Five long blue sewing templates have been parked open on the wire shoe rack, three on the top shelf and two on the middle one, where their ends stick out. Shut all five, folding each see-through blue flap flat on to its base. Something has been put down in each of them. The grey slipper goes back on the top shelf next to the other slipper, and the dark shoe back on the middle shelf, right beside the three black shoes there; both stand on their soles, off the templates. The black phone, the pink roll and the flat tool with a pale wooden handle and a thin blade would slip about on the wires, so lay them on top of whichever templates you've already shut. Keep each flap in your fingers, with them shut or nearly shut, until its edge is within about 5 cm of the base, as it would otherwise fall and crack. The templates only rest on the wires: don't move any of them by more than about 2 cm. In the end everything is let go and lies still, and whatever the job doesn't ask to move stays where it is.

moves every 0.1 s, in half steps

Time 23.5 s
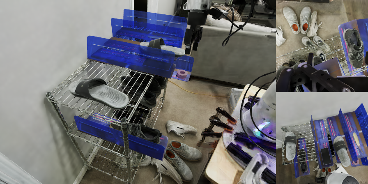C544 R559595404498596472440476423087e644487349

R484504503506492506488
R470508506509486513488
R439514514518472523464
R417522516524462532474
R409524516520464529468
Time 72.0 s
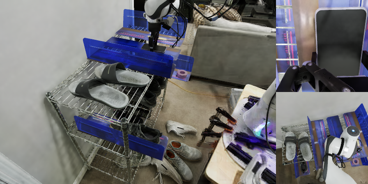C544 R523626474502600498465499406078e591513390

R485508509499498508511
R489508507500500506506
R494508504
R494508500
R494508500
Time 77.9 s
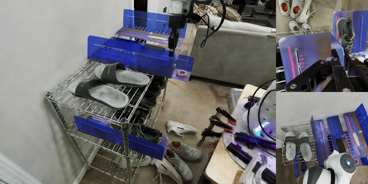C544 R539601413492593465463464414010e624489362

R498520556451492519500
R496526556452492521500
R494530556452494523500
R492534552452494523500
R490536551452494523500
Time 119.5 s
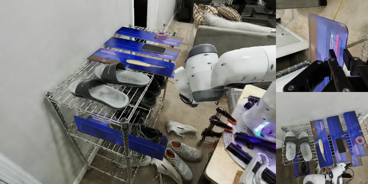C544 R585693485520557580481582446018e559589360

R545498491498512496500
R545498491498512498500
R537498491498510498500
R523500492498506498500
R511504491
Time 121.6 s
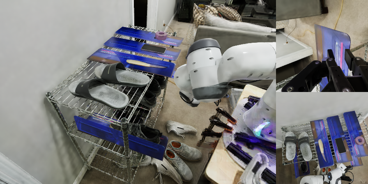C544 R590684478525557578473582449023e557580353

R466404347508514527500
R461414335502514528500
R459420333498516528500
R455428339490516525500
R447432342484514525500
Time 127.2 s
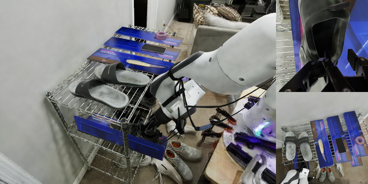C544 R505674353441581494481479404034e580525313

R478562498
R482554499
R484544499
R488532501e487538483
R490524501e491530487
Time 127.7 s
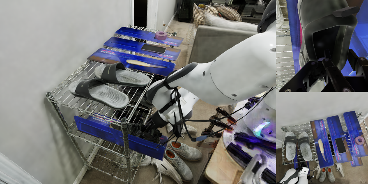C544 R503679353443582494481480404034e577531310

R492520499498502504466
R494520500498500504466
R494518500500500504469
R496516502500500502479
R496506502500502504488
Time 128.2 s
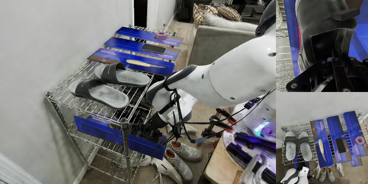C544 R502680353442581493482479404007e577532309

R496498502502502504493
R496484502502500506493
R496472502503500508493
R498466504503500508493e524490476
R500464504503500508493e526488476
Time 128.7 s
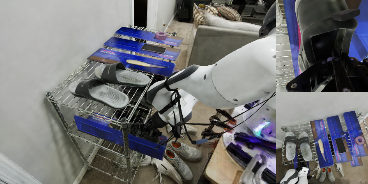C544 R502678353441581495481480404007e578532308

R502470502502500506493
R502480500
R502484502
R502486504
R500486506
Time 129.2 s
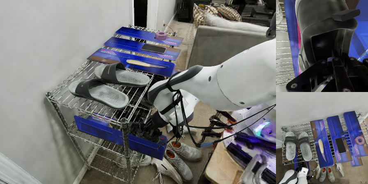C544 R502677353441580495482481404007e580532306

R500486506
R500488504
R502490500
R502492496
R500494496
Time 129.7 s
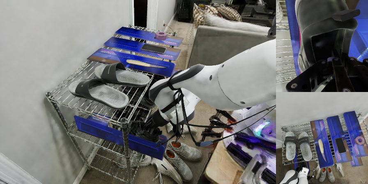C544 R502676353439579495481480404007e580532305

R500494496
R500494498
R500496500
hold
hold
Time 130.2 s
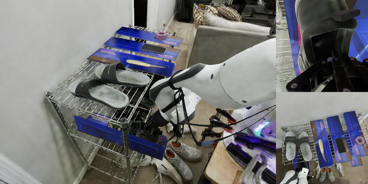C544 R502675353439579495481479404007e580531306

hold
hold
hold
R507502517500500502493
R514502531500502504493
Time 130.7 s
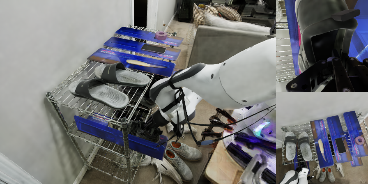C544 R502675353439579495482480404007e580531306

R528504560497502508493
R538506583495504510493
R547508599495504510493
R551510608497504510493
R551512608497504510493
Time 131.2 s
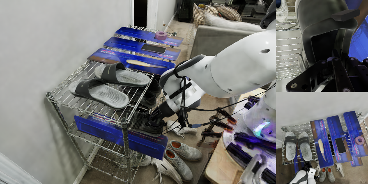C544 R510675368434575494481476405007e577531311

R549514604497504512493
R539516599497504510493
R530518594497502508493
R512518589498502506493e454534557
R496518582e456532561
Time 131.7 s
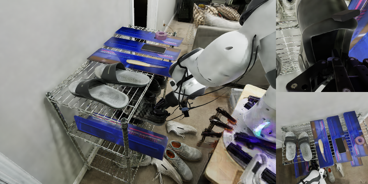C544 R517675386428569496480473406007e570534319

R483520573
R470522564496496500493
R466528550
R469536538498496496493e469538540
R480540523498494494493e476534530
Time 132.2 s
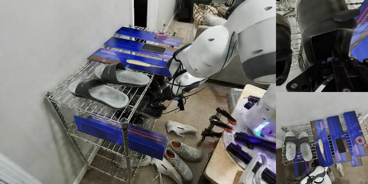C544 R512674397425567497480473406007e566536327

R487540509496494494493
R494538502497496492493
R498534498497496492493
R498532498497496492493
R500532498497496492493
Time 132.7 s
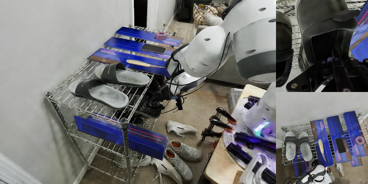C544 R511676398425566496481473406007e565537329

R500532498497496492516
R500530502496498494516
R500522504496500494516
R502518500496502496507e495506512
R506514498
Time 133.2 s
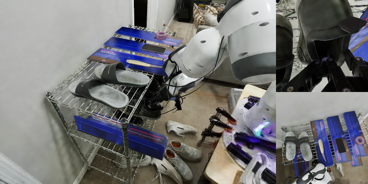C544 R510679399427568494482472406023e563539331

R506508496
R504504498
hold
hold
hold
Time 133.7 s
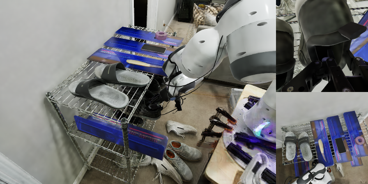C544 R511680398427569494481472406023e563539332

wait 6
R508488499500500504500
R514480499500500506500
R530464498497500514500
R542446497494500524500
R558428498494498528500e517438549
R570414501494498528500e524424560
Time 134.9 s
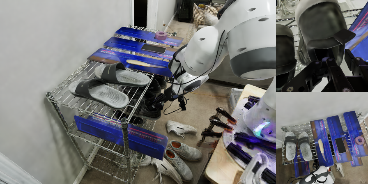C544 R517677397424565491482467407023e564536333

R595394494495494520500
R614378482493488510500
R619364458492484497500
R617356434491482489500
R589362402491484483500e684304505
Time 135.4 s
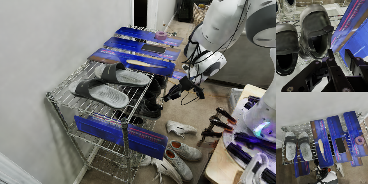C544 R537660397429568483489464407023e575518339

R564374380494488478500e731298526
R532396362492492475507
R510416350490496475507
R493444337490500473509
R480466324490502471500e620448643
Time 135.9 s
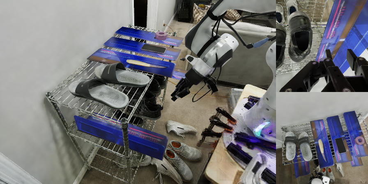C544 R541643380445582485486473405032e609492342

R461494305488506471505e535490480
R445510312496510472500
R443540334512514475500
R446572352526514476500
R457604375533516482500
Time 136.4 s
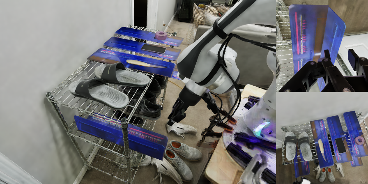C544 R531644343457589482479471407035e611495331

R461626393535520488500
R463628431528518494500
R461620461522516500500
R456602493516512503500
R455588509510508503500
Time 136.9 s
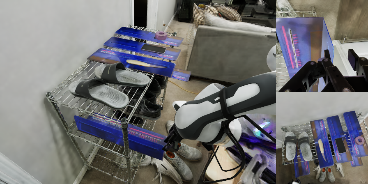C544 R527663329461592498471486405035e607515297

R461568513504506504500
R467554510
R478536506496504504500
R486524501
R492516497
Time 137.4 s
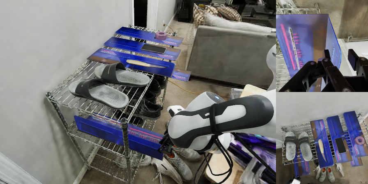C544 R523669331460592501470488405035e603525291

R494514496
R496512496
R496512498
R498508500
R498506500
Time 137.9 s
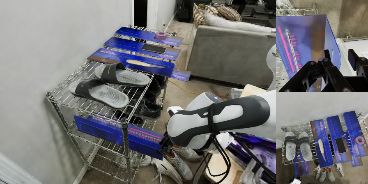C544 R522671330459591499469485406035e603526290

hold
hold
hold
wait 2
R500498504500498500492
R498500506498498500492
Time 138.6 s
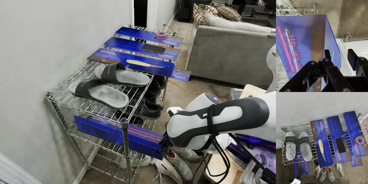C544 R522671330459591499469485406030e602526290

R495500508498500500486
R495500508496500502492
R499500512494500502484
R501498514494500504490
R510498531483504507493
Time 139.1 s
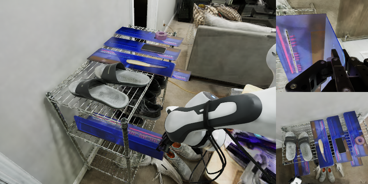C544 R521672331458591496469482407009e600526291

R517498543475504510500
R524502560467506514500
R527504568461506515500
R529508570457508517500
R529512568457508517500
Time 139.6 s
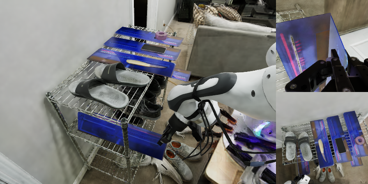C544 R524675338451585479469461414010e594527295

R530516562455508515500
R528524556455506513500
R531534546455506511500
R533544540455504509500
R534554534455504509500
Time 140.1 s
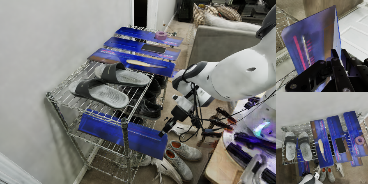C544 R526679351438567458472431433010e575537309

R532560530453504507500e403606600
R528568524458506501500e417604597
R525572520460506497500
R523564518468504492500
R523554516475502488500
